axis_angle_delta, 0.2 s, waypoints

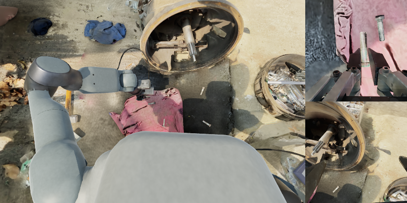R 426 -452 537, 76 32 -57, 39 -92 1, 101. L 386 89 39, 2 -26 -97, -100 -6 0, 12. Camera 95 33 1187, 22 1 -97, 5 -100 0

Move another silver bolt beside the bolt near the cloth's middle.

left position: -0.2 0.0 -1.3; rotation: 0.53 0.84 -0.06 0.2; gripper: 0.0
